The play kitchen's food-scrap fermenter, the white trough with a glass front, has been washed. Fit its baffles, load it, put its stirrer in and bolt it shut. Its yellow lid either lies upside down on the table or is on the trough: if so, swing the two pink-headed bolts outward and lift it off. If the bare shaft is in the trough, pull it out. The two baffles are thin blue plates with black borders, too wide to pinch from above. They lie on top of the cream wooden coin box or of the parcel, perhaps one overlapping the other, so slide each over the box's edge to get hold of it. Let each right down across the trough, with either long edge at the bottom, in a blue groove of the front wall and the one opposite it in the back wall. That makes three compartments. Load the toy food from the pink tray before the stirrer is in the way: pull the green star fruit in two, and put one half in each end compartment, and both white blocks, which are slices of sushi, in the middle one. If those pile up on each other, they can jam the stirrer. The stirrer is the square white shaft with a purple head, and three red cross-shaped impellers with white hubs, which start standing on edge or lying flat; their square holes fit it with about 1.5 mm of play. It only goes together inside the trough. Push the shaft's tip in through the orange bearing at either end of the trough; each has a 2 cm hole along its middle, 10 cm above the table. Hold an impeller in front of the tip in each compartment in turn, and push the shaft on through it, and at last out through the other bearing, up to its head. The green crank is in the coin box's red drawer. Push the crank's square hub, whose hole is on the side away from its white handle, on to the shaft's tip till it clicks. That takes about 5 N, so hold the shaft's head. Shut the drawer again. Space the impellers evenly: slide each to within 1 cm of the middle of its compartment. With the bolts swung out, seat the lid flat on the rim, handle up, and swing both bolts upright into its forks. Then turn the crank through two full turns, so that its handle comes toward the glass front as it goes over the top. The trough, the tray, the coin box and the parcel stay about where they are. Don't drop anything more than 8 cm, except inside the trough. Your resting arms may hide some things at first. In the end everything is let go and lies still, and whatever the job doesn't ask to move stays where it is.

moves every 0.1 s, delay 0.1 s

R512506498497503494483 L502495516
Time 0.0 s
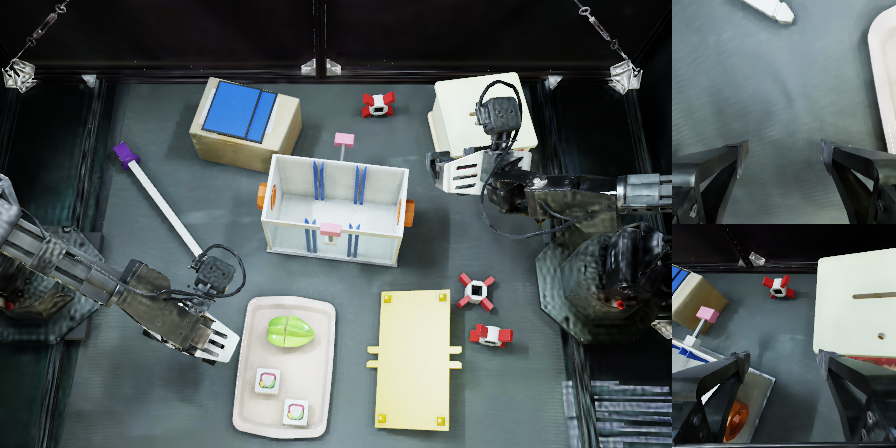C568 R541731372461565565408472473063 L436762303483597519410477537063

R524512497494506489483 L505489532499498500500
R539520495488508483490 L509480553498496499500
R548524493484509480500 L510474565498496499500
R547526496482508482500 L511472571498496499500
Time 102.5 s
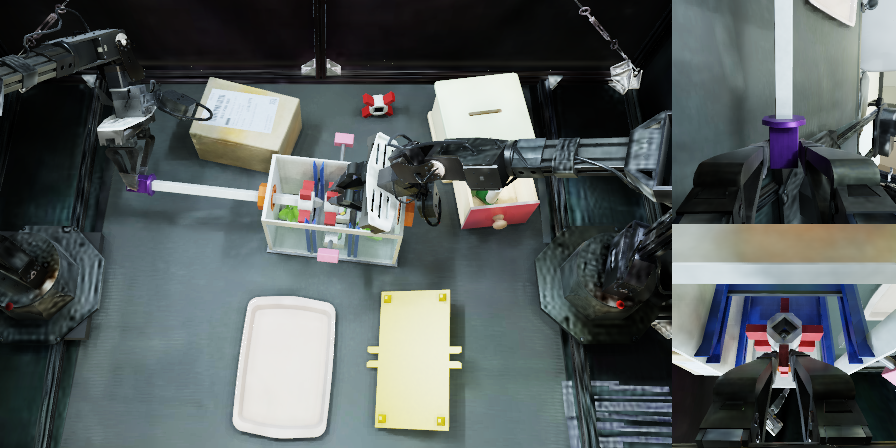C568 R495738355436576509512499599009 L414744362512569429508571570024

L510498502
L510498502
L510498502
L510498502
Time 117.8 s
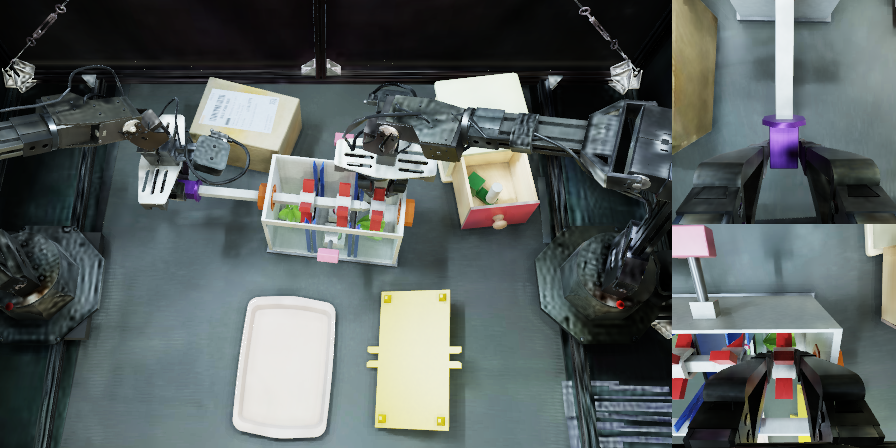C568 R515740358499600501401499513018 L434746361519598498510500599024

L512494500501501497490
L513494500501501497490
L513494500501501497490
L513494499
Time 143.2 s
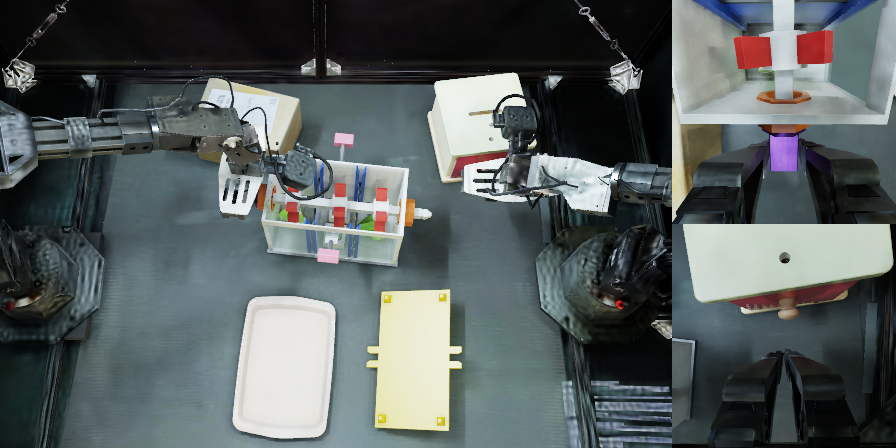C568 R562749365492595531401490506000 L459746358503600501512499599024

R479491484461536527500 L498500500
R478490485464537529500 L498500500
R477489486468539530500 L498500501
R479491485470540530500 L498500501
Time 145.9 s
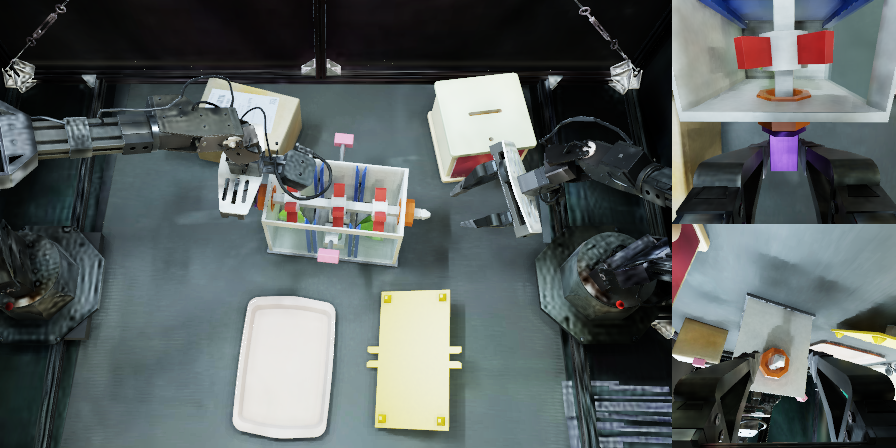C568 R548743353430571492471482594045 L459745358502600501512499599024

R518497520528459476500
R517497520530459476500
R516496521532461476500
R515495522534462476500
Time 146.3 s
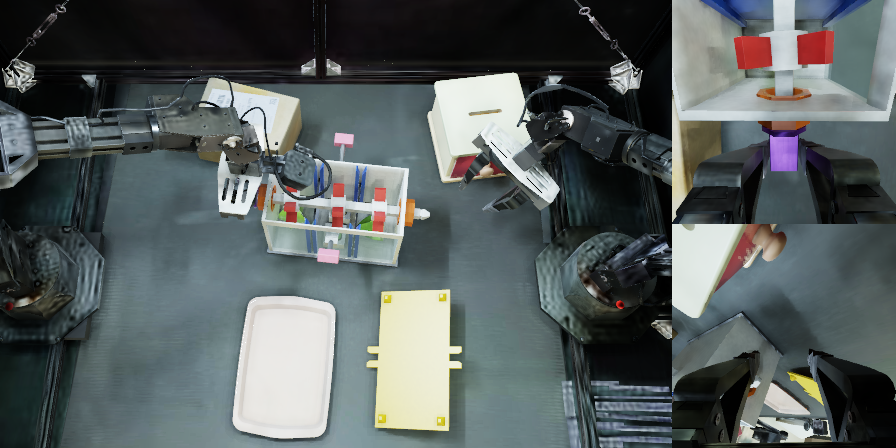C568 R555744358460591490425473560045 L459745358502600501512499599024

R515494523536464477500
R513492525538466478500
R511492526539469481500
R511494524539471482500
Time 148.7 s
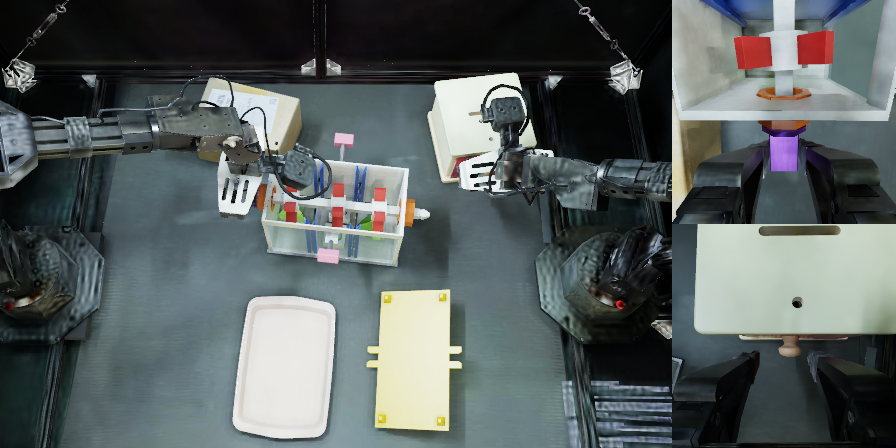C568 R562752375492588547401498486045 L459745358502600501512499599024

R503508504
R503504501499501499474
R503503500499501499474
R503503500499501499485
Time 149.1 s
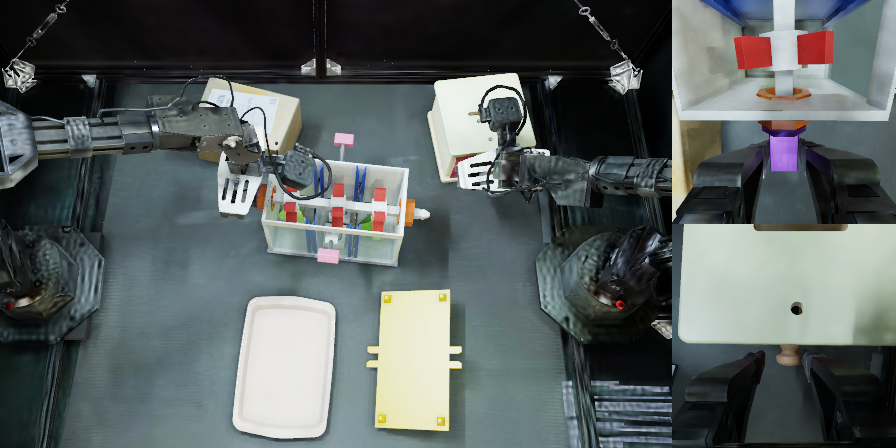C568 R562755377491588547401498485029 L459745358502600501512499599024

R502502500500500499495
R501502500500500500495
R501501500500500500495
R503502489499500500505
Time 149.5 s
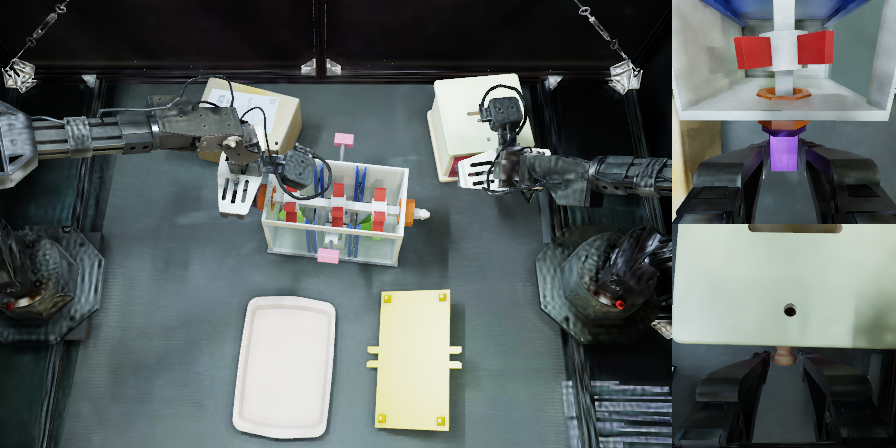C568 R562755377492588547401498486025 L459745358502600501512499599024

R504502478
R504501470
R505502466
R506502466
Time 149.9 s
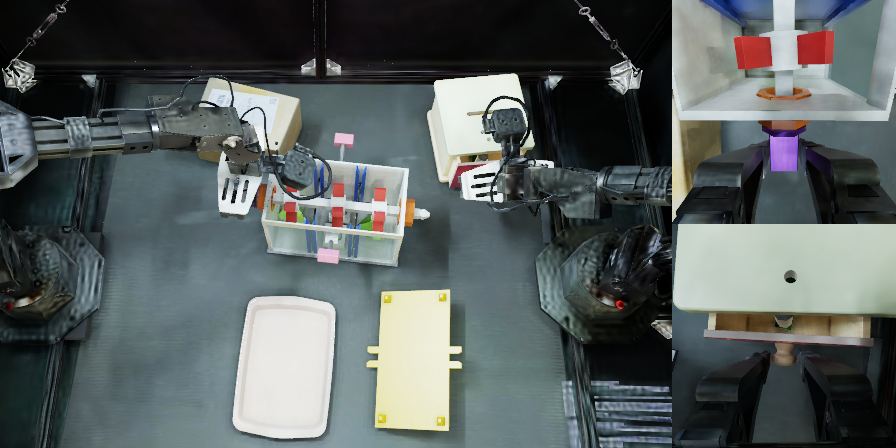C568 R563755370491588547401498486025 L459745358502600501512499599024

R506501466
R507502466
R507502466
R507502469
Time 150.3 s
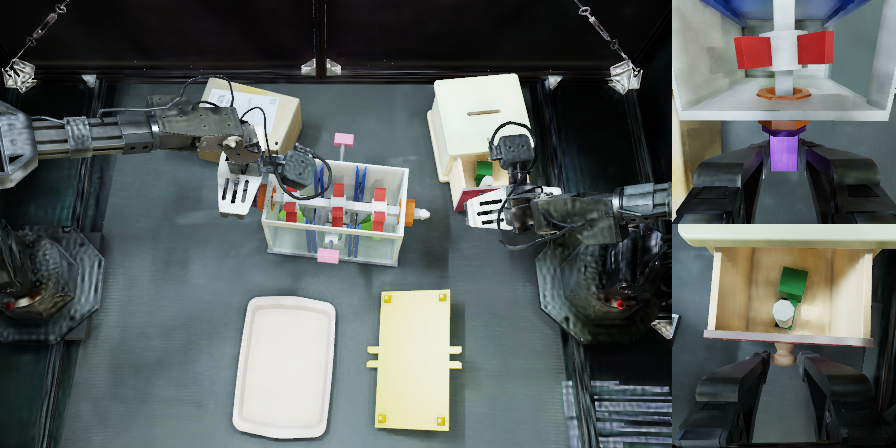C568 R564755359491588546401497486025 L459745358502600501512499599024

R507502472
R506502483
R505502492
R503501498500501499522
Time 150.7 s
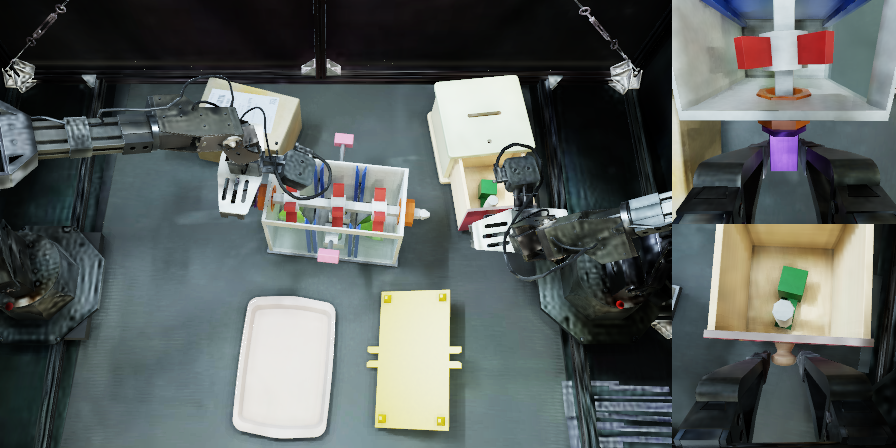C568 R566755351491588546401497485025 L459745358502600501512499599024

R503501498500501499522
R503484497500500498514
R503468496
R496456498501500500500
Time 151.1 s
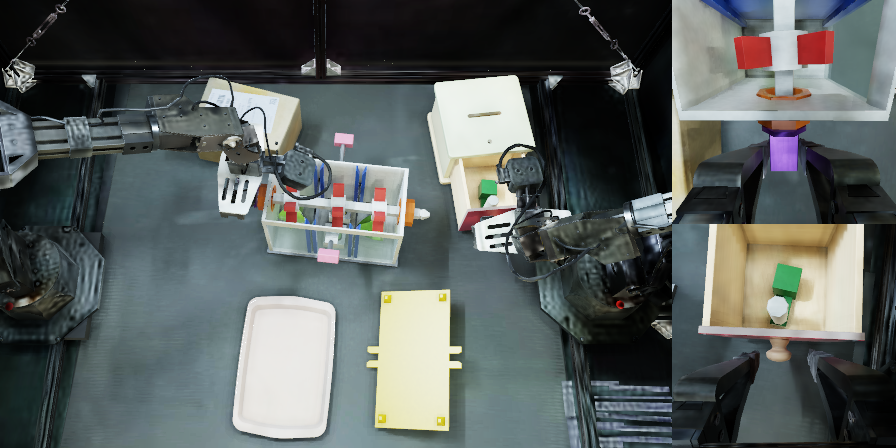C568 R567753350493589546401499486045 L459745358502600501512499599024

R490452500
R477460513503501502490
R466470523505501502490
R473483534506501501494
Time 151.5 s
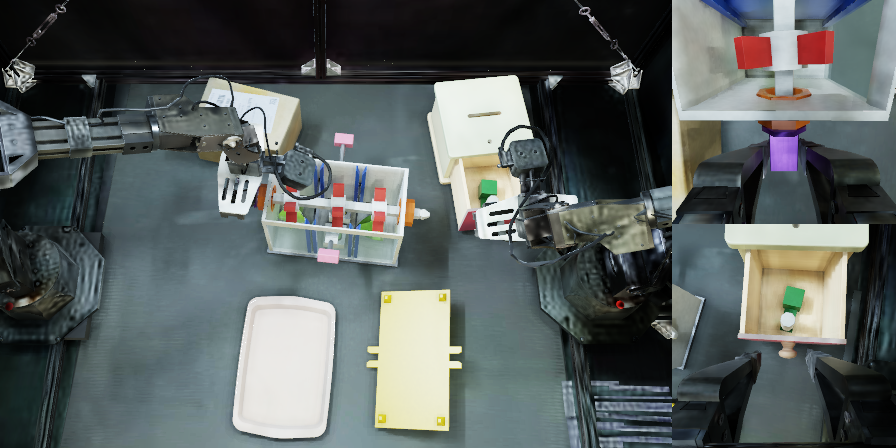C568 R563739351492588547401499485039 L459745358502600501512499599024

R483491539507500501500
R504502542507500502500
R520510544507501502500
R521519534505501501500
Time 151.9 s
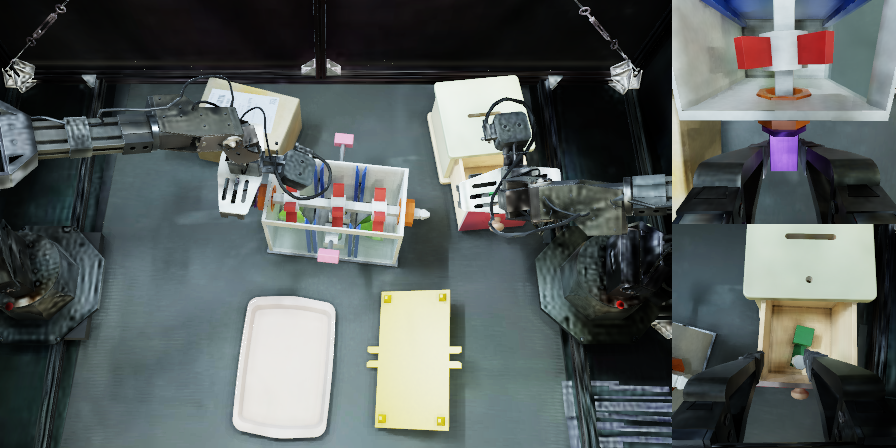C568 R560738364492584554401499486036 L459745358502600501512499599024

R514523524503500500500
R505515512
R503507506
R502501503
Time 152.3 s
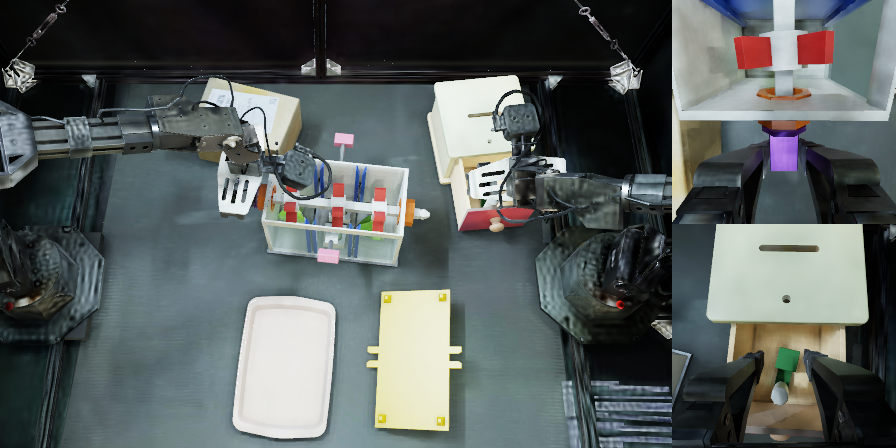C568 R564745371491582556401499485036 L459745358502600501512499599024

R501500502
R501500502
R501500502
hold
hold
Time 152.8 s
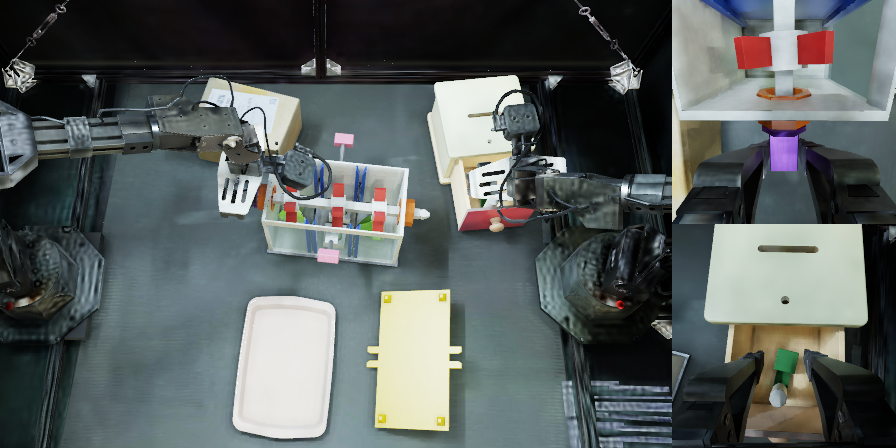C568 R564745372491582556401499485036 L459745358502600501512499599024

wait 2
R501501498495505500500
R501501496490509500500
R500500496487512501500
R498500495486513501500
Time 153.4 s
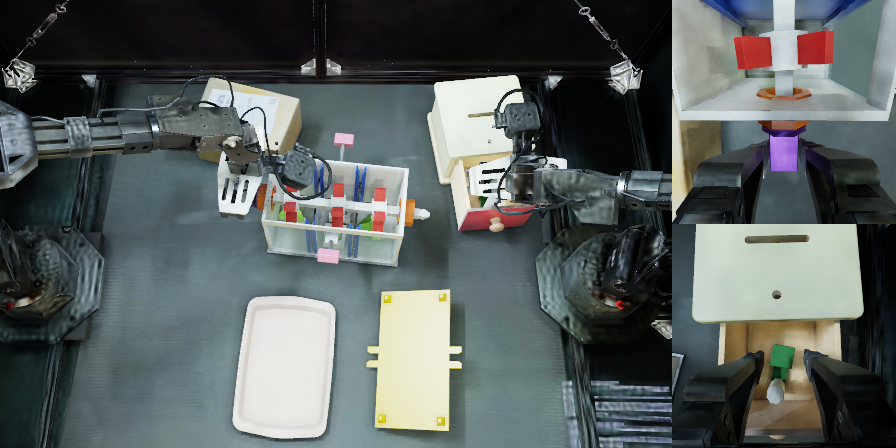C568 R566746371496586551400500492036 L459745358502600501512499599024

R497500495486513502500
R497499496487513502500
R496498498491508502500
R495497500496503502500
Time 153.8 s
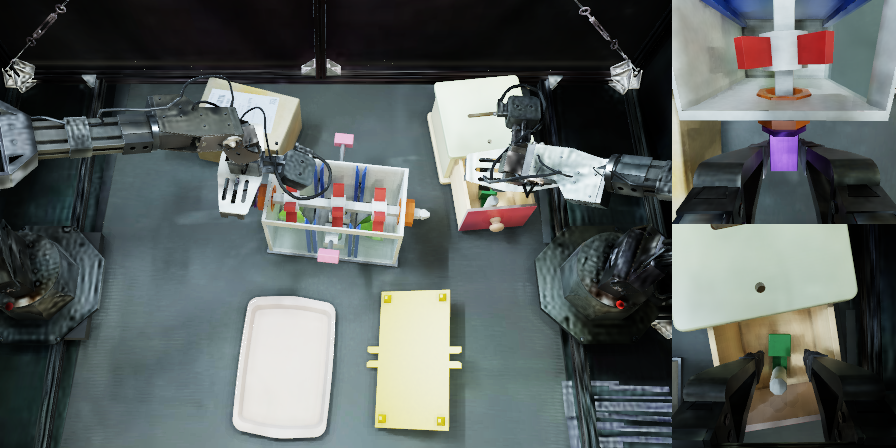C568 R566747369503593536400500508036 L459745358502600501512499599024

R495497500
R495496501
R495495501
R495496501
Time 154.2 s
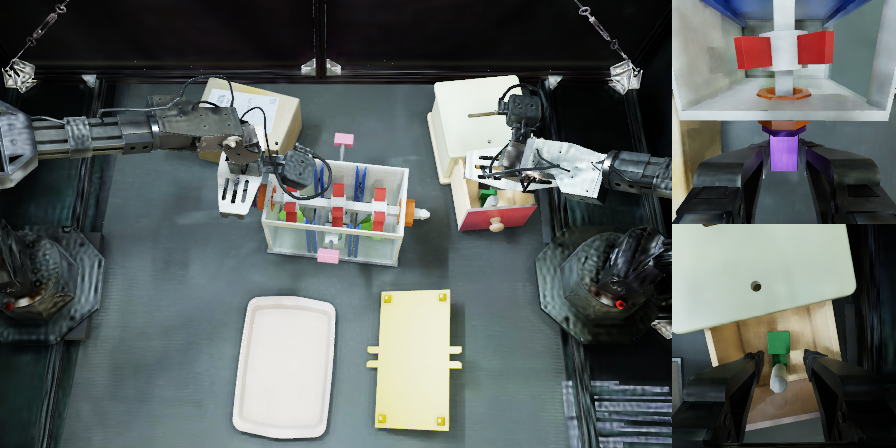C568 R566747369503594534401500510036 L459745358502600501512499599024

R496497501
R497498501
R498498500
hold
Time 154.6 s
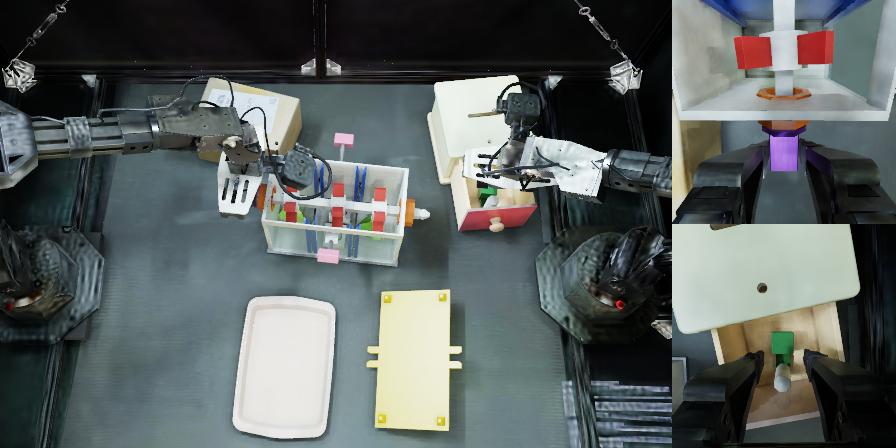C568 R565747369502594534400499510036 L459745358502600501512499599024

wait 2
R499511502
R499521503
R501530503
R505534503
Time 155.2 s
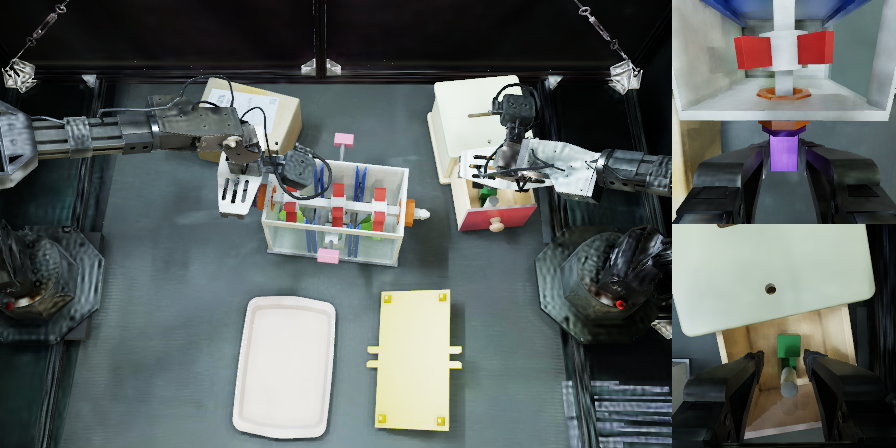C568 R564750370500594535400497509036 L459745358502600501512499599024

R506533502
R506532502
R506522500
R505514496
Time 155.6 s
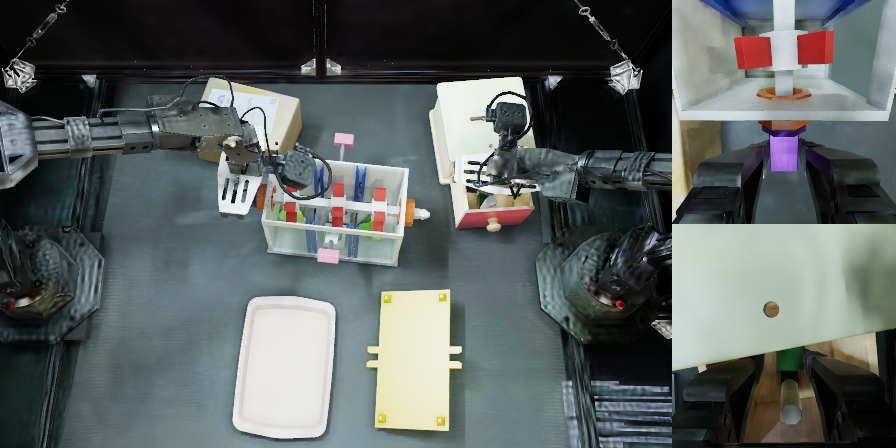C568 R563757373500593536400496509036 L459745358502600501512499599024

R500500500500500500500
R500500500
R501501498
R502503498
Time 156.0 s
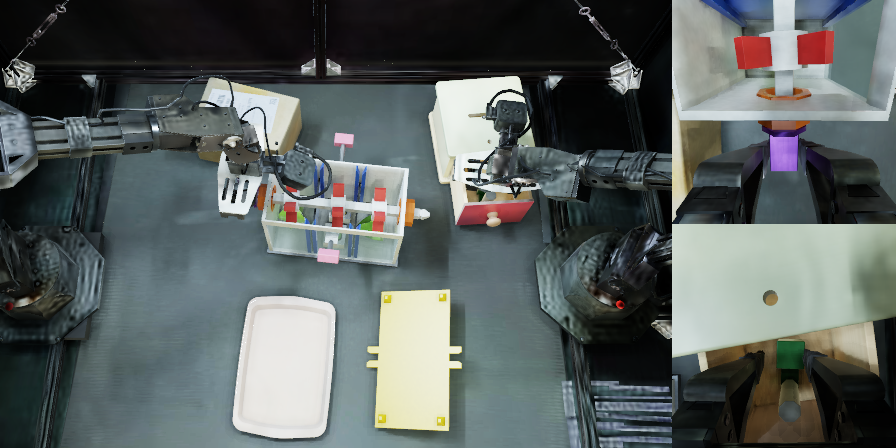C568 R563757373499593537400496509036 L459745358502600501512499599024

R501502498
R503500498499501499500
R503498498
R506498499497504497500
R507498501497505497500
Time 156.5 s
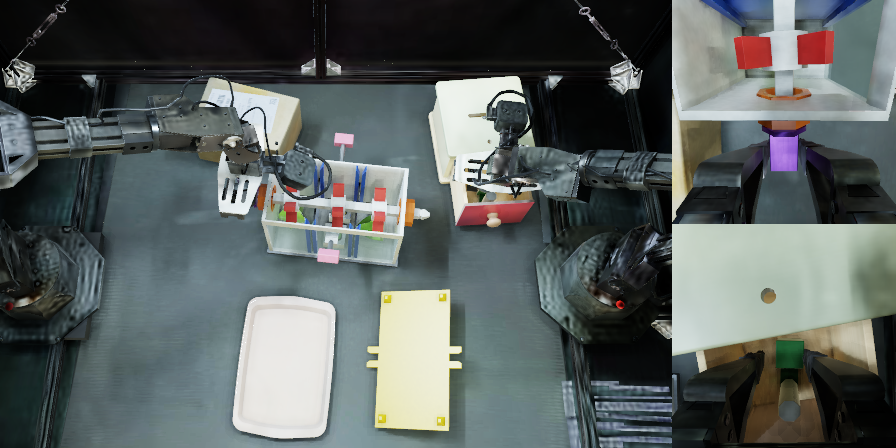C568 R563757373500593536401497509036 L459745358502600501512499599024

R505498502498504498500
R503500502
hold
hold
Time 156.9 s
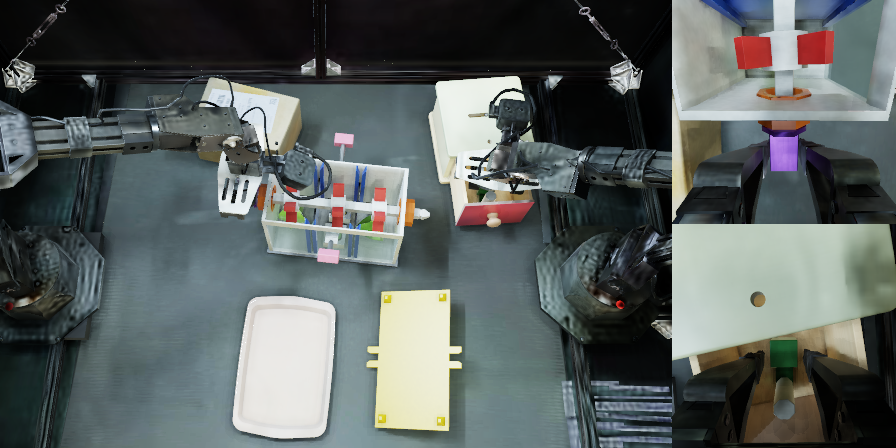C568 R565756373503594534401499513036 L459745358502600501512499599024

hold
hold
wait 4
R500504500
R500508500
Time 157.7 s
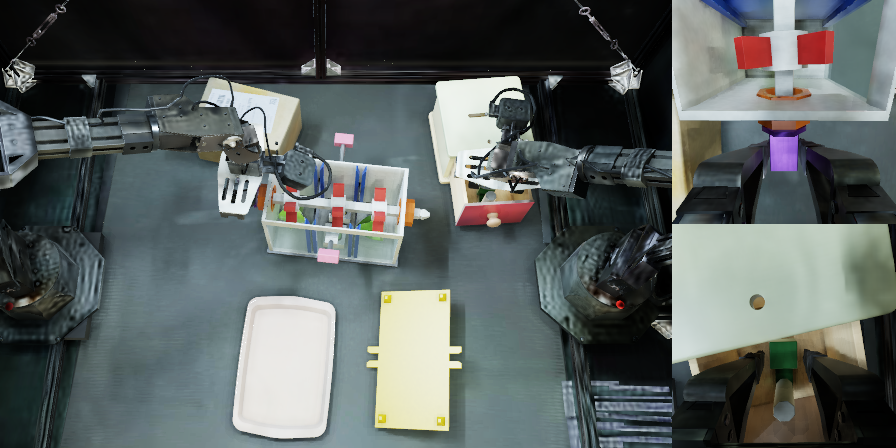C568 R565757373504594534401499513036 L459745358502600501512499599024

R501511500
R502512500
R503513499
R504513498
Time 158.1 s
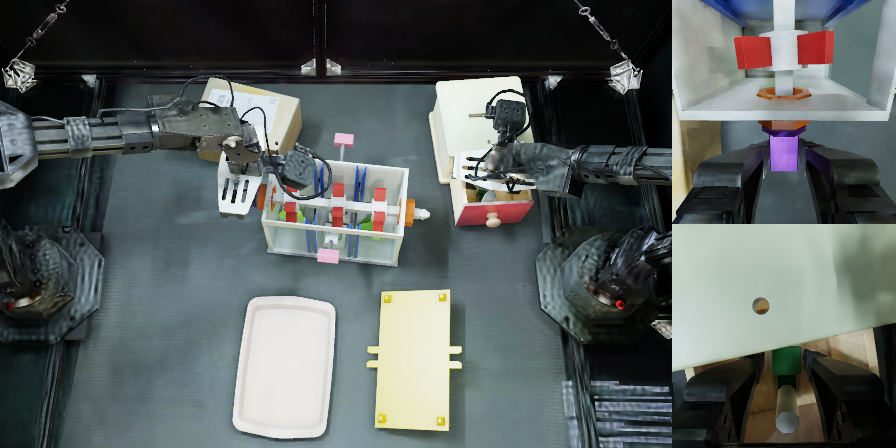C568 R564759374503594534401499513036 L459745358502600501512499599024

R503509498
R503505497
R504504497499500499465
R504503497500500499465
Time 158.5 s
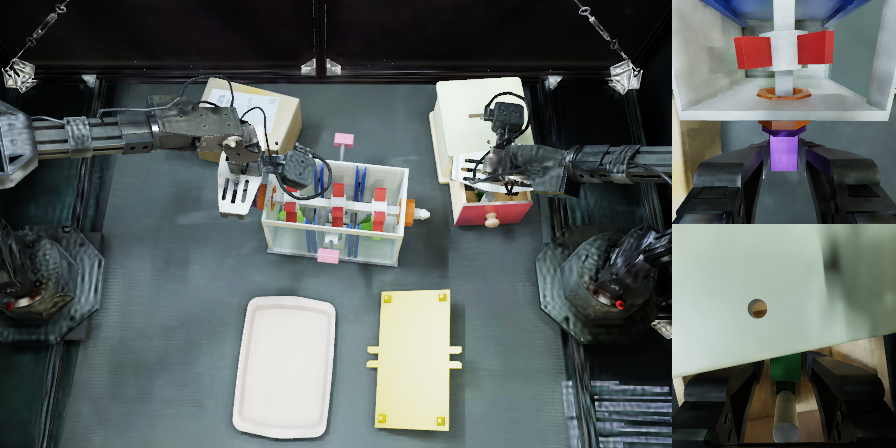C568 R564761374503594534401499513032 L459745358502600501512499599024

R504503497500500499474
R504503497499500499474
R504503496499500499474
R503502497
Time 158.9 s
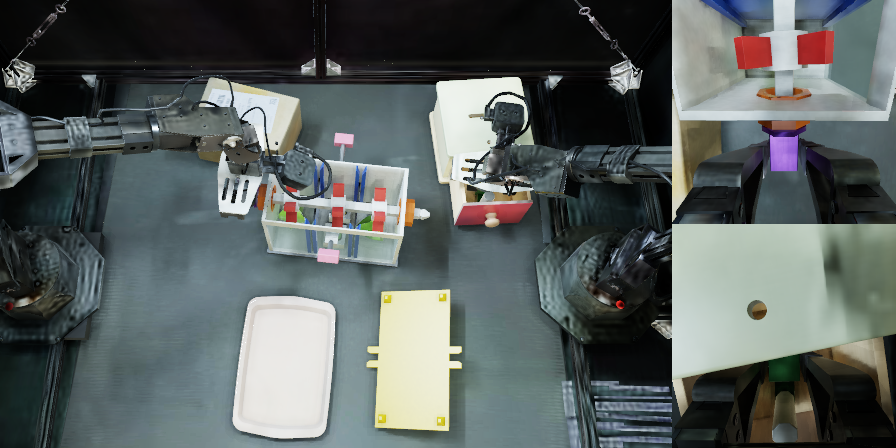C568 R564761374503594535401499513028 L459745358502600501512499599024

R502502497
R502502497
R503502497
R502502497
R502502498
R503503497
R502502498
R502502497
R503503497
R502502498
R502502498
R502489499
R500475500
R499459501
R495448504
R495445500
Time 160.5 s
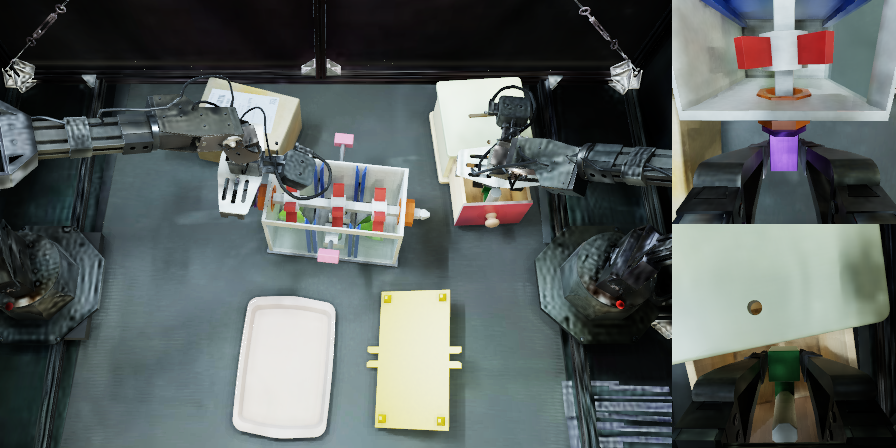C568 R566754373506594533401502512028 L459745358502600501512499599024

R495445496
R492459478498499502490
R490473461496497502490
R487485443493495502490
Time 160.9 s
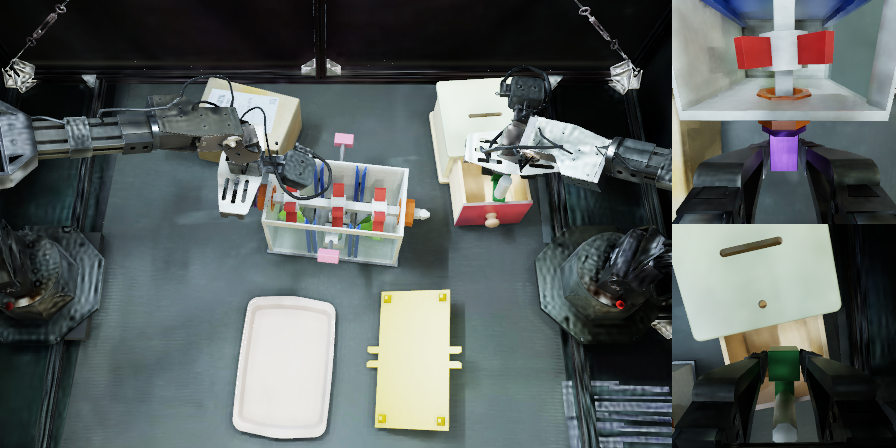C568 R566739369506595531401502513028 L459745358502600501512499599024

R487490433492495502490
R491502443495494502490
R496513455497494501490
R501530476502493501490
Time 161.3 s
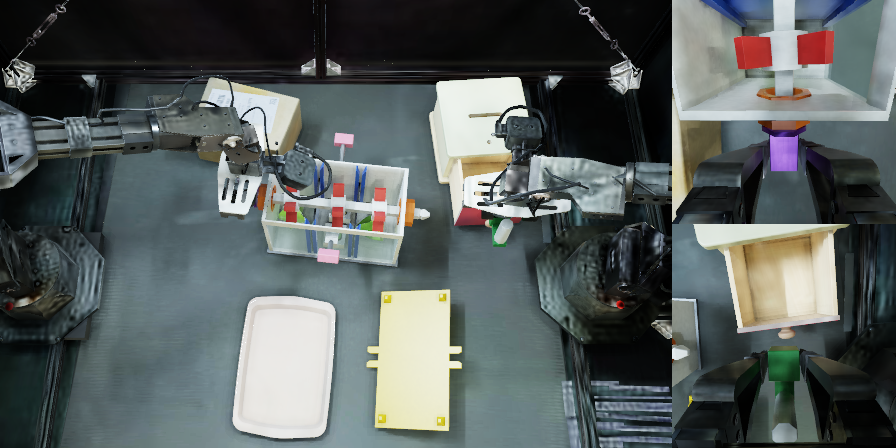C568 R563738348503597524400501507028 L459745358502600501512499599024

R504542490506492501490
R504541505508491501490
R503536514508490501490
R501522526506493501490
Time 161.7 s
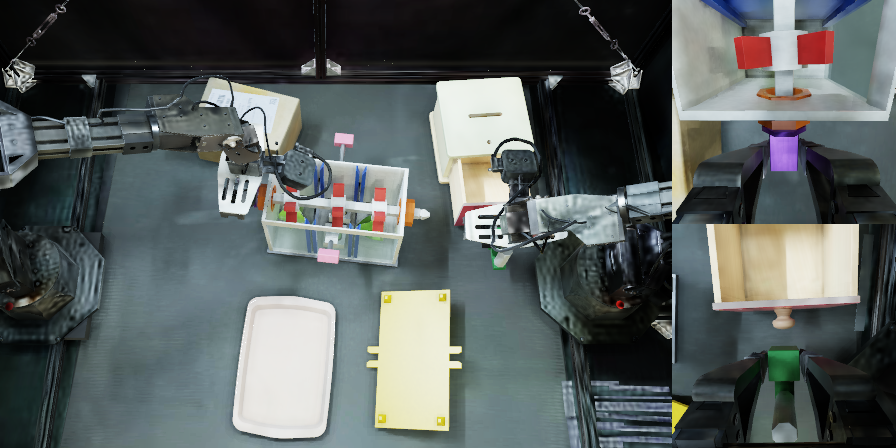C568 R564751345499595530400500498028 L459745358502600501512499599024

R499510534504496501490
R499504541
R499502544
R497499544
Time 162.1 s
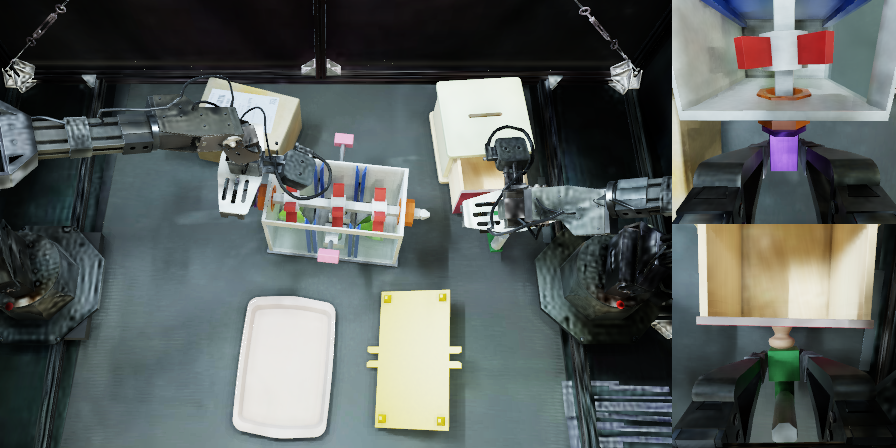C568 R564756356497594533400500492028 L459745358502600501512499599024

R493497544
R493496538
R493496533
R493496520
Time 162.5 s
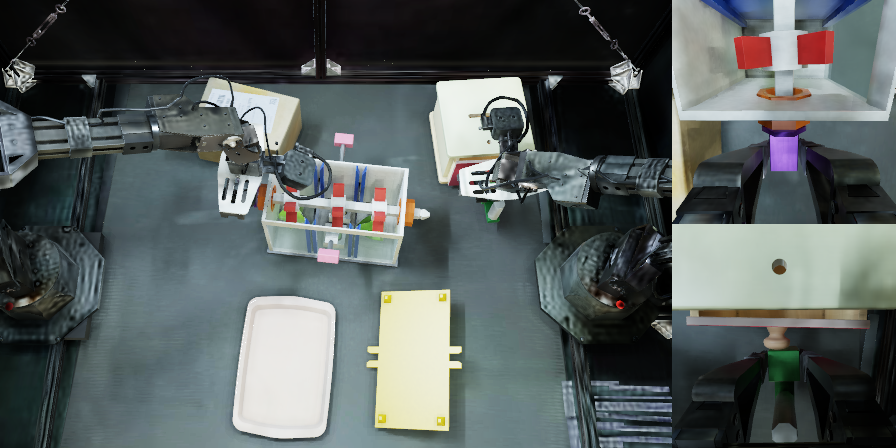C568 R564756370498594533400501493028 L459745358502600501512499599024

R494496511
R494485493499503501490
R495474479498505501490
R491467477491521501490
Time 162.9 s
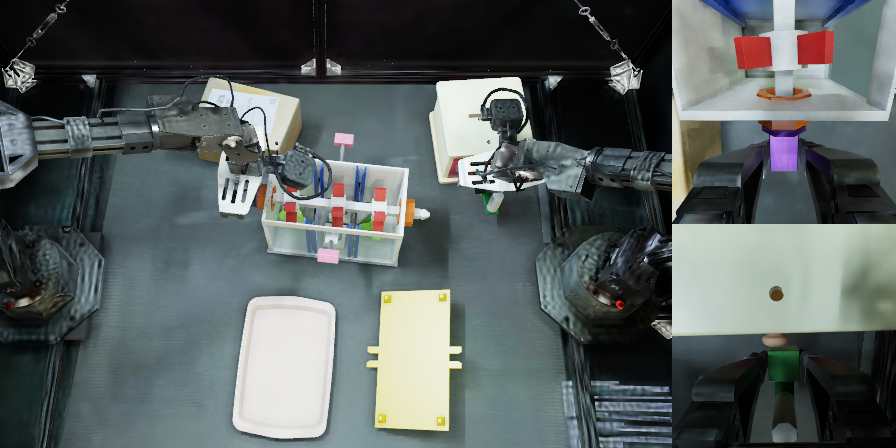C568 R564754371500595532400501496028 L459745358502600501512499599024

R488466482484535501490
R488467488478544500490
R488467490475546500490
R487467491473547500490
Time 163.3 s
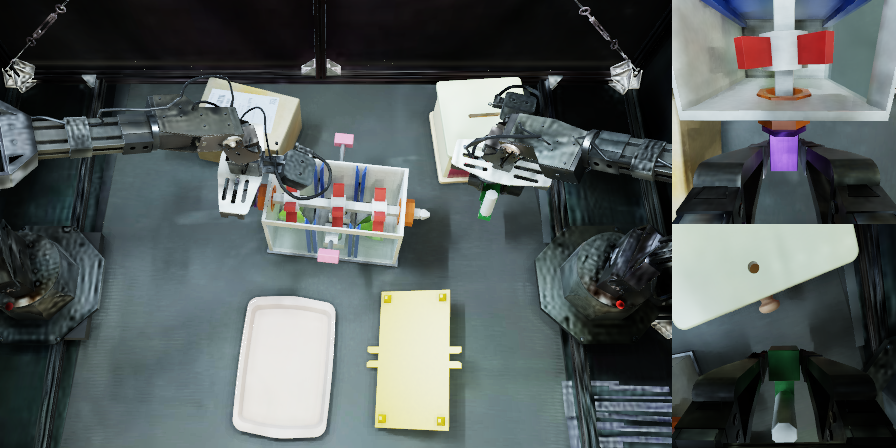C568 R562744363510599510407506536028 L459745358502600501512499599024

R486467491472546500490
R485465491470545500490
R485464491469544501490
R485463490467542502490
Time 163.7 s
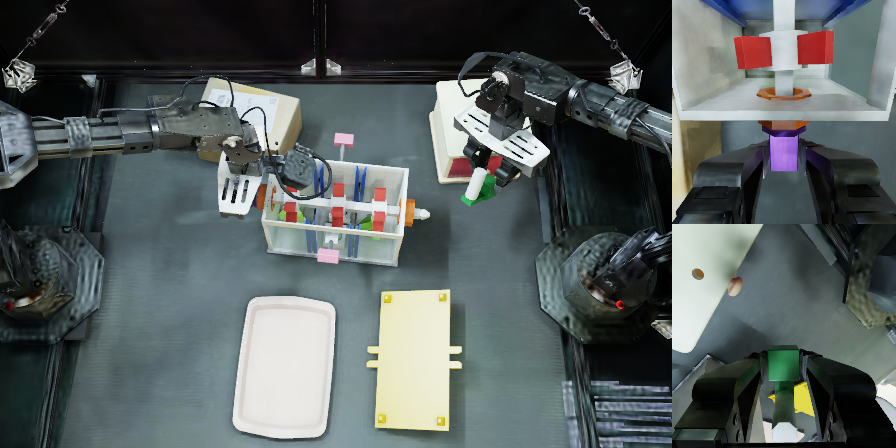C568 R559734359507595469441529576028 L459745358502600501512499599024

R484462490466541504490
R483460490463539506490
R483458490462538508490
R483460490460535512490
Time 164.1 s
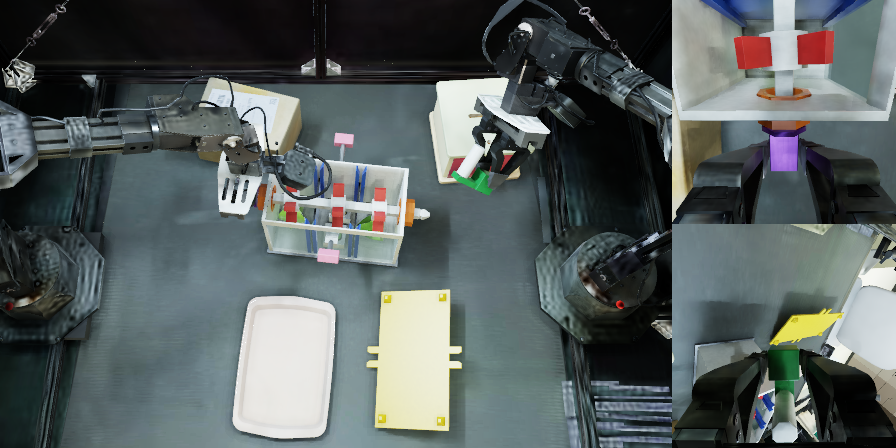C568 R554722355480573435481562576028 L459745358502600501512499599024

R484465488459533515490
R484486489459532519490
R485504490461534521490
R485530492465538518490
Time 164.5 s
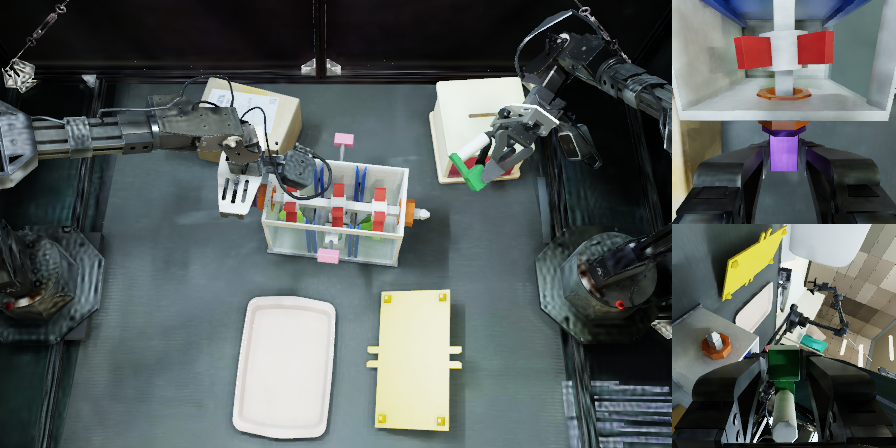C568 R549715350441530425492590542028 L459745358502600501512499599024

R486548494468542514490
R487557495473541503490
R489559496476539493490
R487543497483528491490
